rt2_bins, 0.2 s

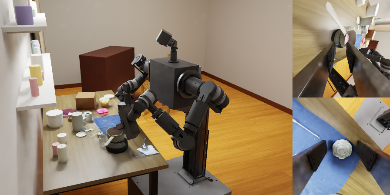R 251 -245 25, -17 -12 -98, -57 82 0, 56. L 484 157 207, 0 -70 -72, 0 -72 70, 19. Base. Head -32 60. Camera 972 1347 861, -44 -83 -34, -88 47 0

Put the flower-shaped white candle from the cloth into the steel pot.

0 128 128 125 128 128 128 102 128 128 128 128 128 128 197 128 128 128 128 128
